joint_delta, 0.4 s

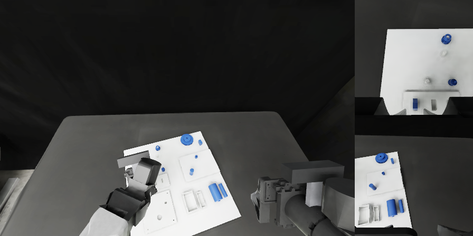R joints 0 73 71 -41 0 -1, 338 -250 214, 73 0 -68, 1 -100 1, 73. L joints -25 112 81 -27 -23 -32, 430 99 54, 60 15 -79, 23 -97 -1, 28. Camera 269 -7 642, 63 -4 -77, -6 -100 1

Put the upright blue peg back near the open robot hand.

R500500500500500500499 L509517513519506508501
